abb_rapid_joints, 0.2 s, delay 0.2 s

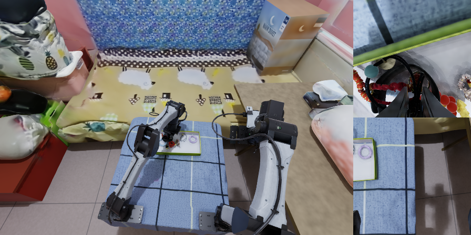R joints -14 76 99 -84 -6 -12, 273 -277 328, 49 -1 -87, 0 -100 1, 98. L joints -24 151 141 -89 -3 -9, 427 50 35, -12 12 -98, -27 -96 -8, 14. Camera -93 -17 869, 63 3 -78, 8 -100 2
T_ROB_R: MoveAbsJ [-13.8,76.2,98.7,-83.6,-6.4,-12.1], vmax, fine, tool0;
T_ROB_R: g_MoveTo 98.2;
T_ROB_L: MoveAbsJ [-24.1,151.2,140.9,-88.9,-3.3,-8.8], vmax, fine, tool0;
T_ROB_L: g_MoveTo 14.1;

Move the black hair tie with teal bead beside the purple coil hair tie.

T_ROB_L: MoveAbsJ [-24.1,151.8,141.6,-89.6,-3.6,-8.9], vmax, fine, tool0;
T_ROB_L: g_MoveTo 7.1;
